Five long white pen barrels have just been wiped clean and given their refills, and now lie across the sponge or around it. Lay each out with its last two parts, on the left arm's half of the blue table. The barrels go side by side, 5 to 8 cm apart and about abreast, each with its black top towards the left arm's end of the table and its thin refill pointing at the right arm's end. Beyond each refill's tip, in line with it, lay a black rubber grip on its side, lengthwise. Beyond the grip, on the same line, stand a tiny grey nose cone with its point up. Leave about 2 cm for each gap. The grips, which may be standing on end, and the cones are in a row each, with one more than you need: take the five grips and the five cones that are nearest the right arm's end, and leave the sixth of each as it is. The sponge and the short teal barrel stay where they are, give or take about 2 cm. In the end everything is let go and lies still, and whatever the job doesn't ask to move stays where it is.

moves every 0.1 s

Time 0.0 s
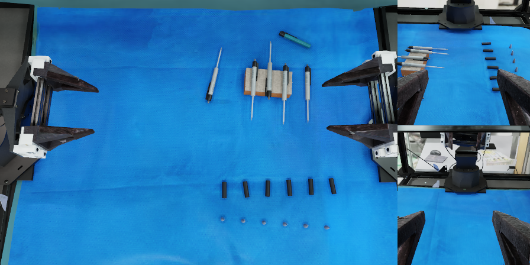C576 R547619288400498500500495600063 L459626290600507498498494400064

R494504503504501495477 L497499500
R488509506508502490477 L495498500
R479514513516503482487 L489496501
R473518518521503477500 L484495500
R471523524524502472500 L479493501
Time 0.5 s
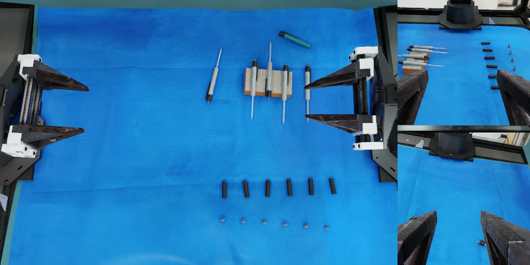C576 R540628293403523505500476597040 L454625291600507498498494400064

R472525527524500469500 L475493500
R475526529522496467500 L473493500
R477527530519495466500 L472492500
R480529529513492466500 L472492501
R482530528510489465500 L473490500
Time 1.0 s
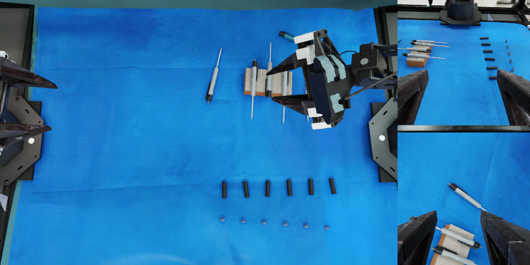C576 R531643306428569511469454583040 L442622291600508498498494400064

R482530526504485465500 L476488500
R481530524498482466500 L478486500
R478530520491477471500 L484490500
R476528518485474475500 L489490499
R474526520481471483500 L494492500
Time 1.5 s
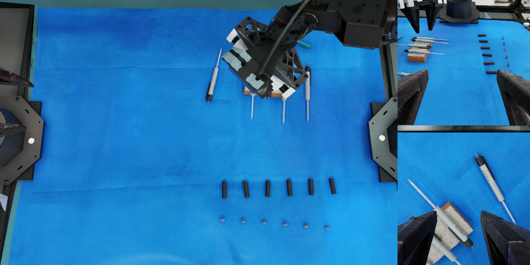C576 R523661316470594485425486565040 L435620291600508497497493400064

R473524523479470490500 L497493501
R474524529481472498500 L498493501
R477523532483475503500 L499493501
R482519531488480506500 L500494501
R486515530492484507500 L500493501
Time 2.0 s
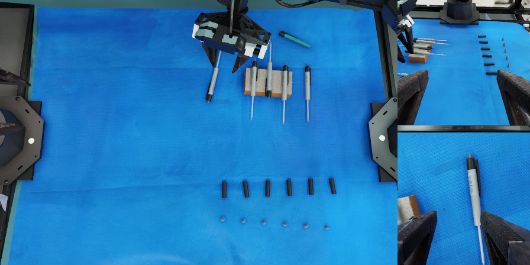C576 R514677329486587453405502532040 L434619291600507497498493400064

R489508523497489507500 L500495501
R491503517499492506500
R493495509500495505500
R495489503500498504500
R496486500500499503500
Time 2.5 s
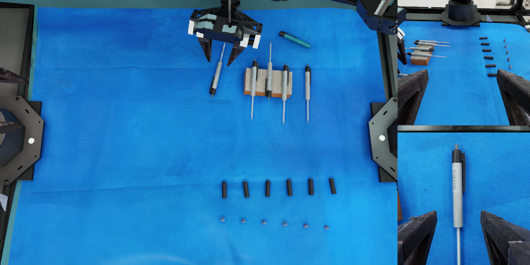C576 R512682335487585449403500524040 L434618291600507498498494400064

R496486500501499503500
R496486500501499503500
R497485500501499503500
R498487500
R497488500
